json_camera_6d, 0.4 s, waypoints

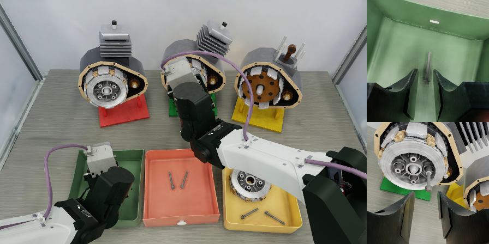R 33 -80 705, -3 -66 75, 91 -34 -26, 32. L -198 161 714, -21 -34 92, 97 -20 15, 23. Camera 709, 0 -60 -80
{"right": {"position": [0.033, -0.080, 0.705], "rotation": [-0.424, -0.671, -0.608, 0.905, -0.337, -0.259], "gripper": 0.032}, "left": {"position": [-0.198, 0.161, 0.714], "rotation": [-0.133, -0.918, -0.374, 0.968, -0.202, 0.151], "gripper": 0.023}}

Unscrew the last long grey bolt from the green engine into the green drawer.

{"right": {"position": [0.034, -0.091, 0.720], "rotation": [-0.428, -0.670, -0.607, 0.903, -0.339, -0.264], "gripper": 0.032}, "left": {"position": [-0.198, 0.162, 0.714], "rotation": [-0.137, -0.919, -0.369, 0.968, -0.204, 0.148], "gripper": 0.023}}
